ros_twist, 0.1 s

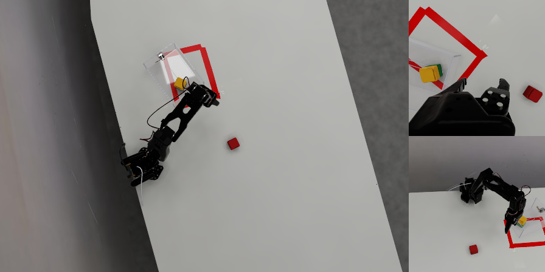R 230 112 109, 15 8 -98, 53 -85 1, 48. Camera 137 -77 1324, 3 7 -100, 92 -40 0

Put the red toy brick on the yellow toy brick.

twist: {linear: {x: 0.045, y: -0.119, z: -0.046}, angular: {x: -0.07, y: -0.03, z: -0.11}}
gripper: {position: 0.048}
